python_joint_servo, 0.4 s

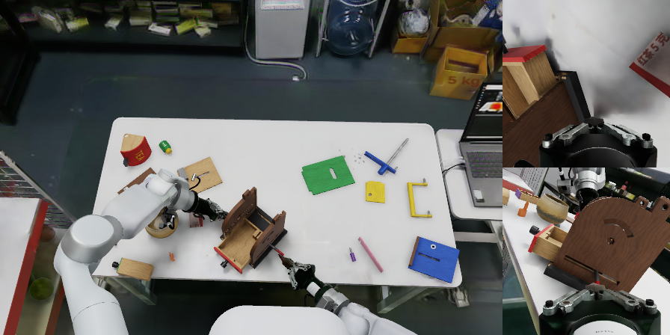R joints -50 37 -37 96 6 14 17, 413 -68 44, 69 67 -27, 70 -53 48, 0. L joints -13 -61 94 -49 89 -17 -49, 544 84 10, -2 -70 -71, 72 48 -49, 0. Camera 48 -13 1338, 46 3 -89, 3 -100 -2
right.servo_j([-0.868, 0.637, -0.640, 1.672, 0.097, 0.250, 0.295])
right.gripper.move(0.000)
left.servo_j([-0.223, -1.058, 1.632, -0.863, 1.551, -0.292, -0.858])
left.gripper.move(0.000)

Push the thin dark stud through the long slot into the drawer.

right.servo_j([-0.851, 0.663, -0.637, 1.661, 0.100, 0.230, 0.287])
